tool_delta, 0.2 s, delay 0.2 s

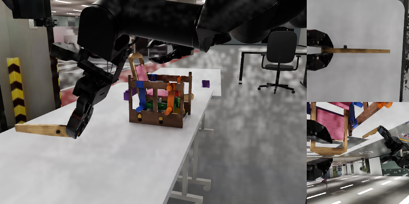R -7 75 961, -88 16 -45, -22 -97 7, 33. L -206 254 625, -43 89 13, 26 -2 97, 11. Camera 318, 0 27 96, 100 0 0

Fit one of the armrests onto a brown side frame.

R512503506507505494519 L492517478492500494489
